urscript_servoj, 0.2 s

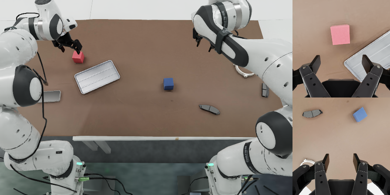R joints 17 -13 -2 -114 -1 103 -132, 481 -277 296, 0 0 -100, 52 85 0, 56. L joints 1 9 -4 -113 -1 122 12, 587 411 116, -1 -2 -100, -19 -98 3, 88. Camera -154 -19 1092, 43 1 -90, 0 -100 -1
servoj([0.2888, -0.2184, -0.0289, -1.9899, -0.0196, 1.7962, -2.2982]) # right
rq_move(92) # right
servoj([0.0154, 0.1584, -0.0724, -1.9717, -0.0136, 2.1360, 0.2021]) # left
rq_move(0) # left

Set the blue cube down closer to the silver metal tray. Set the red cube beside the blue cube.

servoj([-0.0130, 0.2777, -0.0672, -1.8875, 0.0240, 2.1748, 0.0732]) # left
rq_move(1) # left
